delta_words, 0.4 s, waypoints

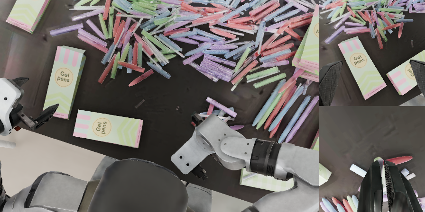R 103 899 65, 1 100 0, -69 1 73, 4. L -243 791 155, 54 59 59, 77 -6 -64, 82. Camera 951, 0 99 16, 100 0 0

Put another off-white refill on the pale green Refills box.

R up 10 near 4 tipnear 1 tipleft 1 close 4
